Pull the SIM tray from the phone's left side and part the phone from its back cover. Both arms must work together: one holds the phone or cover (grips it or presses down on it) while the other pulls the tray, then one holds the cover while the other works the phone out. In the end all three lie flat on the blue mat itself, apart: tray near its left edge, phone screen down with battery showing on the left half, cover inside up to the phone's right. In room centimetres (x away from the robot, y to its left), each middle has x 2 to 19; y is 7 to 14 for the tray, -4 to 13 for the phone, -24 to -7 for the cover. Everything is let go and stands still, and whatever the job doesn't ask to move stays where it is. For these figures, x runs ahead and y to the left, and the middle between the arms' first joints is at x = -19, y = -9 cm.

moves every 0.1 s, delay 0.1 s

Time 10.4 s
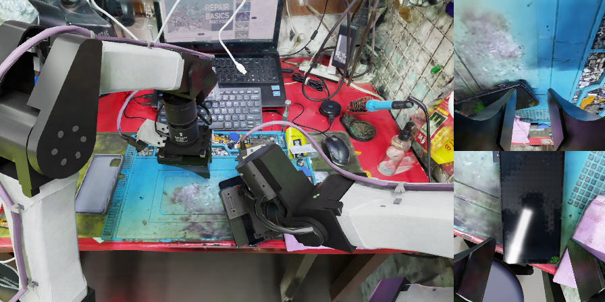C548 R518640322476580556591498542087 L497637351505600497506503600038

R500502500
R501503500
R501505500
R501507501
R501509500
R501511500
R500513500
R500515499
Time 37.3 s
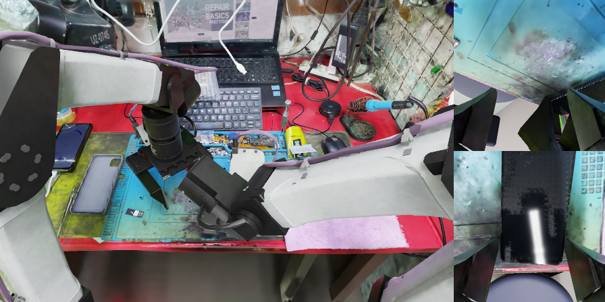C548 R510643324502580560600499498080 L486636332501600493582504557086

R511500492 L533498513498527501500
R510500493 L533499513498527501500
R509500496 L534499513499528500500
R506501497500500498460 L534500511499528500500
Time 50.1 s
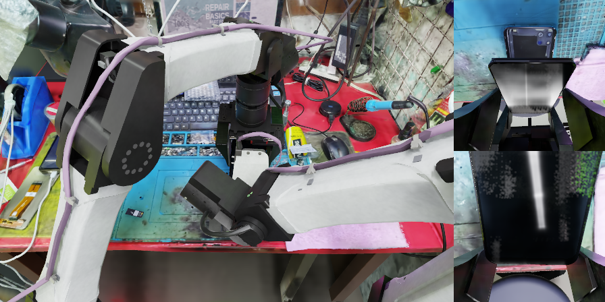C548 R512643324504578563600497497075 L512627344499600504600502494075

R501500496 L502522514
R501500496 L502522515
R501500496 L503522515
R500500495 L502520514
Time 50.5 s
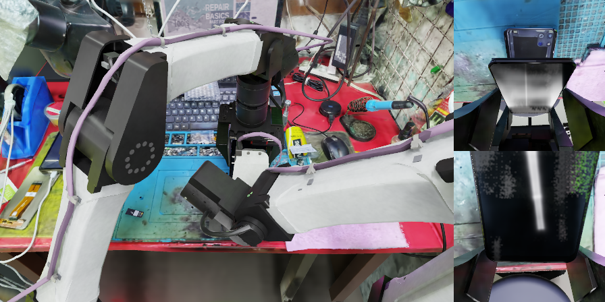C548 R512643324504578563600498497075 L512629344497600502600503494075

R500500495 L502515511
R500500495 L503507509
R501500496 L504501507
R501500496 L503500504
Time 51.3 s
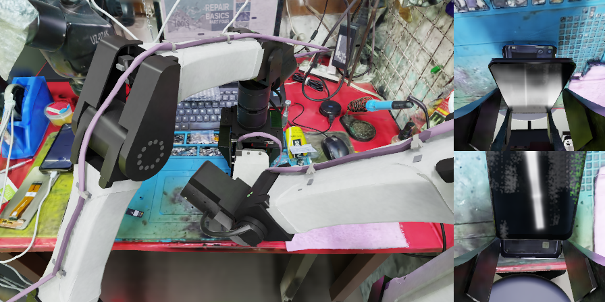C548 R512643324504578563600498497075 L513632347498600504600502494075

R500500496497499500514 L499501500
R500500496497499500512 L499501501
R499497495498499500509 L499502502
R498495494 L499503503
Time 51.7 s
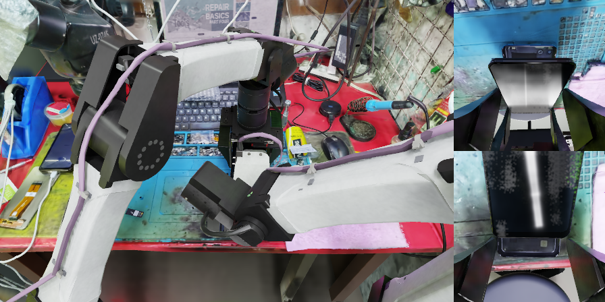C548 R512643323505579562600497497085 L513632347498600504600502494075

R498488486 L498503503
R498482479 L498503503
R502473476498499504500 L483499501499500499490
R505465482499500509500 L468495499499500498490
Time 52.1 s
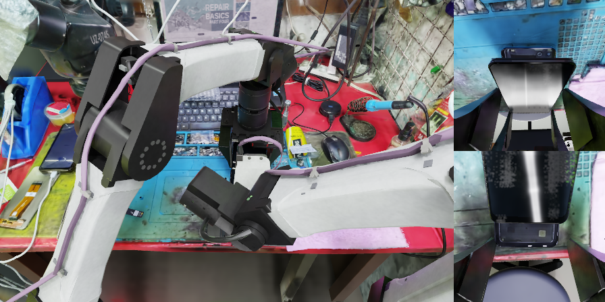C548 R514642315505582557600494500086 L512634348498600503600503494075

R506458490500502514500 L456492495498499497490
R506458496500503519500 L454479491500498491490
R507463499499504520500 L461465491504498484490
R506469502499505519500 L474463490505499481490
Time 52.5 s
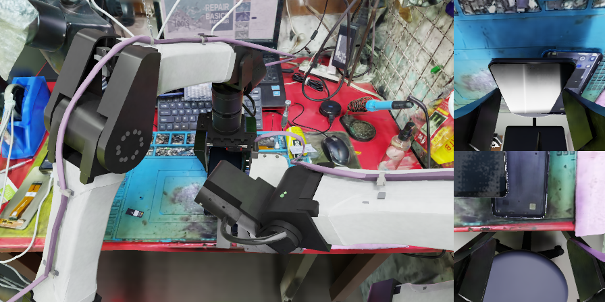C548 R518632312495585553600508496086 L495632346500600501600500499075

R503471507498503521500 L485463488505499477490
R502471511498502524500 L493466486505499473490
R503468516499501527500 L498468482505498470490
R500465517501498529500 L500466483506498469490
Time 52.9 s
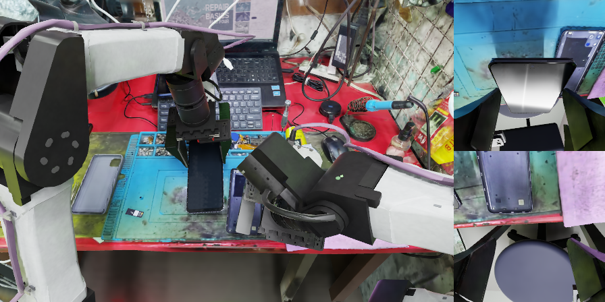C548 R523629312485588546596523486086 L490626343517599504599483503075

R498464517504495529500 L506466487509496468490
R497464518507493529500 L510469490511495469490
R496463519511492528500 L513473491512493469490
R496460522514491527500 L515475495513491469490
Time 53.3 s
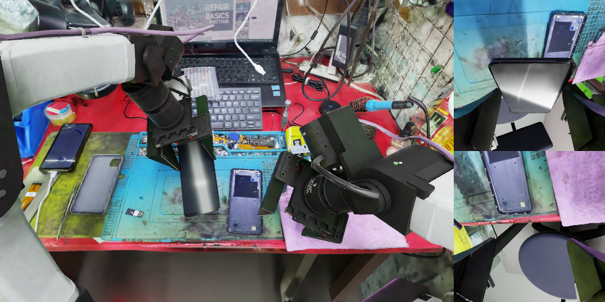C548 R527624315467585541587544478086 L489621339538592514592461508075

R496457524518490526500 L516475498514489469490
R497454527521489525500 L517474501515489469490
R498453529524488525500 L517472503515489468490
R499452530527488524500 L517470505515490467490
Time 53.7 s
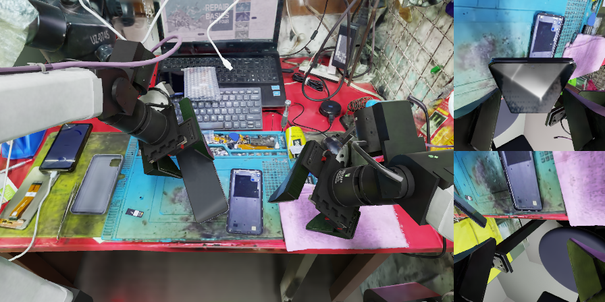C548 R530618317448574542574564479086 L491620338553580528580442515075

R497454530529488523500 L516468505515492466490
R494456529532489522500 L516466504516494466490
R489461527531491519500 L515464503515496466490
R486462527532493515500 L515461501515498467490
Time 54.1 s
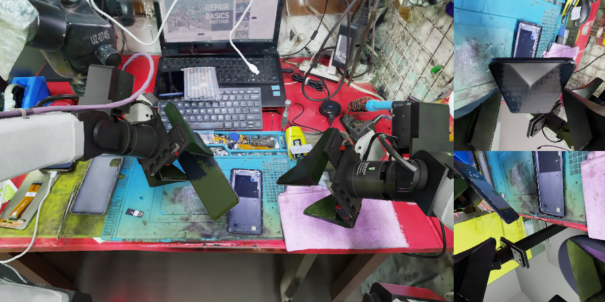C548 R529613322431555547557581489086 L494619338566563541562424519075

R484463528529496514500 L514460500515501468490
R484463528526498513500 L513459498515503469490
R483462528523498514500 L512458496514505470490
R482461527521498514500 L511459495513507471490
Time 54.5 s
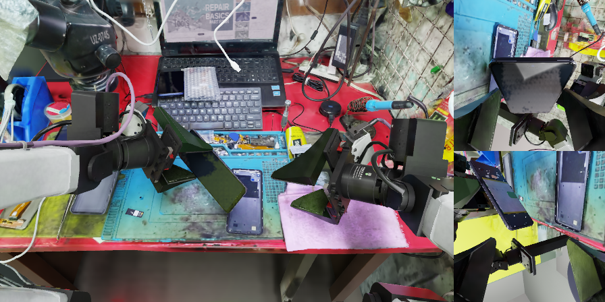C548 R524612325424540551545589497086 L496615339576544548541410517075

R483461526519498515500 L510462493511509473490
R482460525518498515500 L509467490509511475490
R483459524517498515500 L508468487508513477490
R482459523516497516500 L507468485509514478490
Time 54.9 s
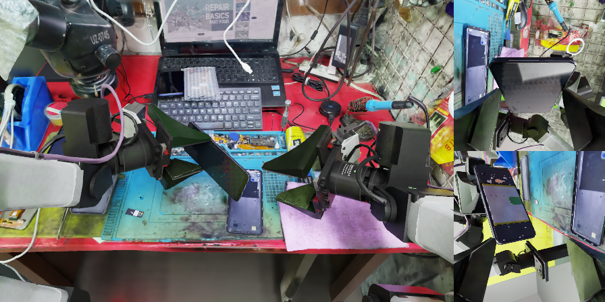C548 R519611329419530550533594496086 L498609340585525547521403514075

R482458521515497516500 L506469483509515480490
R482458520515496516500 L505471481509516482490
R483457518515496516500 L504474481509514487490
R485458516515496514500 L503477482509511491490
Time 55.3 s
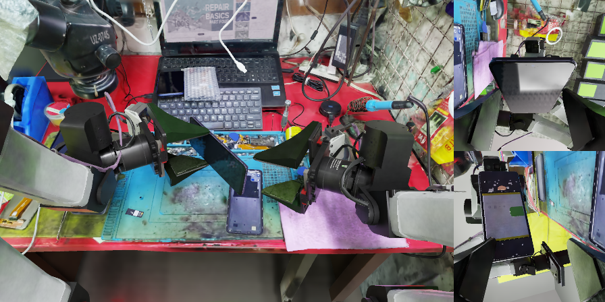C548 R514610333414521547519598491086 L499605340591510540506401511075

R487459514516496513500 L502481483508508495490
R491460510517497509500 L501486485506506496490
R491462510517497508500 L500490486504505497490
R491462509517497508500 L500492487504504498490
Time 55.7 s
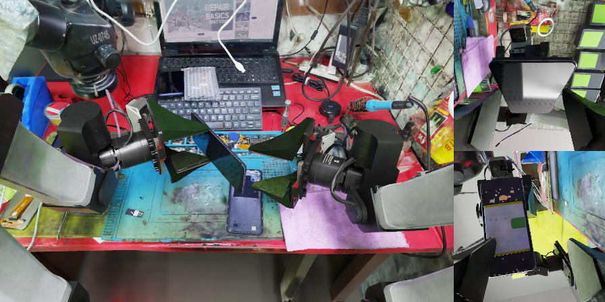C548 R512607334412515546510599489086 L500601338593505537503400506075

R489465510515496509500 L500494489503503498490
R489465510515496509500 L500495492503502499490
R492464510517497507500 L500494496503501499490
R494462509519498506500 L500496499
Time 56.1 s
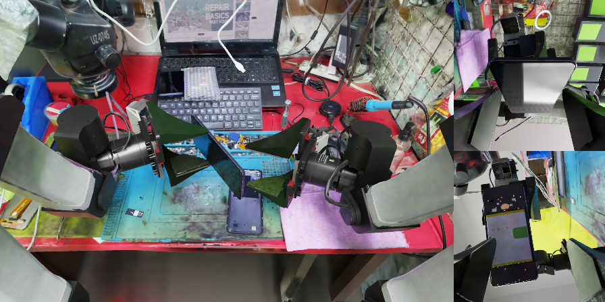C548 R510608335410511543505599484086 L500601335594503534502400505075

R496462509520499504500 L500497500
R496464509519499503500
R496466508518499503500
R496467508518499503500
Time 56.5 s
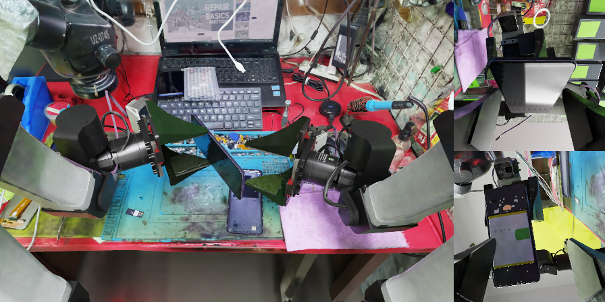C548 R509605335410508543503599487086 L500600335594503533501400504075

R497469507518499502500
R499475505515500502500
R500481503512500501500
R500486501509500501500
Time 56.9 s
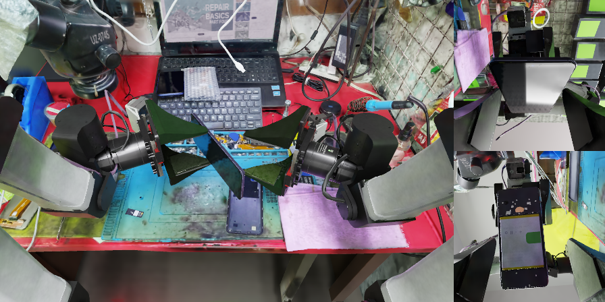C548 R509601337410503543502600495086 L500600335594502533501400503075

R500490500507500500500
R500494500504500500500
R500498500
hold
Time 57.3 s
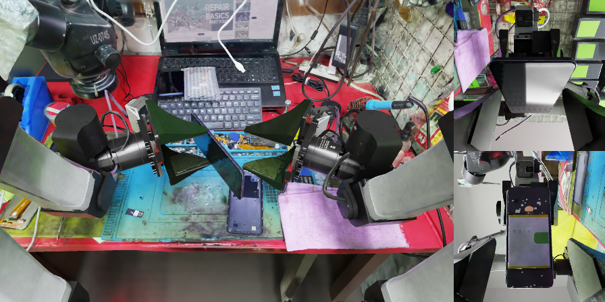C548 R509598337409500543501600502086 L500600335594502533501400503075

hold
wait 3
R494501496499498500500
R489500492499496500500
R485500488499494500500
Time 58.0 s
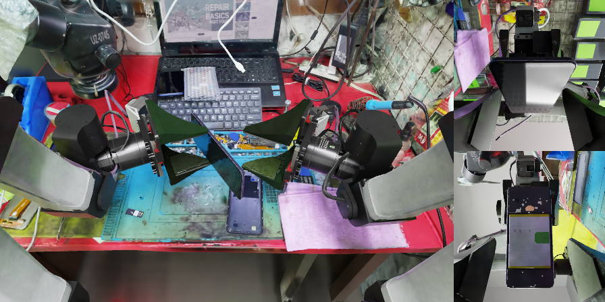C548 R507598336408500540501600502086 L500600335594502533501400503075

R485500488499494500500
R486500489499494500500
R488501490499495500500
R492501493499497500500
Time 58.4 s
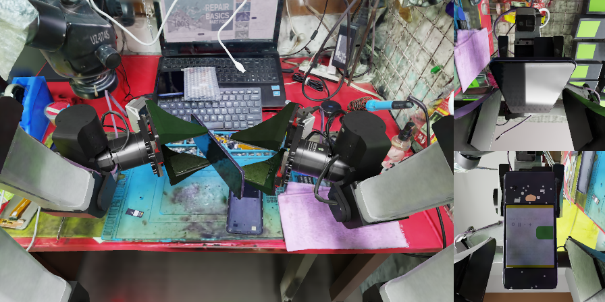C548 R502598331406500533501600502086 L500600335594503533501400504075

R494501494499497500500
R494501495
R494501494499497500500
R496501496
